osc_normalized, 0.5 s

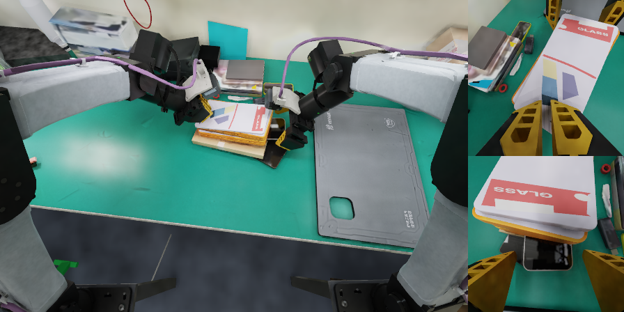R 405 -127 53, 2 57 -82, 100 -7 -2, 93. L 435 61 83, 17 -67 -72, -97 -25 0, 8. Camera 71 -1 568, 43 -1 -90, -1 -100 0

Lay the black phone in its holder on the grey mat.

[0.001, -0.002, -0.008, 0.026, 0.032, 0.007, -1.00, 0.000, 0.000, 0.000, -0.004, -0.004, -0.003, 0.85]
